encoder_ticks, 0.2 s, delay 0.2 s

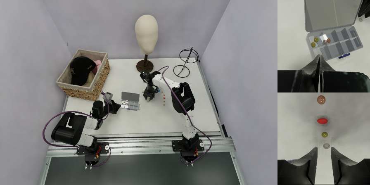R joints 32 123 97 -60 5 60, 340 -71 27, 10 -4 -99, -46 -89 -1, 26. L joints -16 83 9 54 23 -15, 283 145 40, 72 -61 -32, -50 -78 38, 0. Camera -170 16 945, 53 -1 -85, -3 -100 0
2410,3452,3154,1360,2107,2726,26,1867,2989,2153,2657,2315,1872,0

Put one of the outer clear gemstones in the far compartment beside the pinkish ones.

2409,3457,3125,1385,2103,2725,26,1871,2991,2153,2615,2306,1876,0
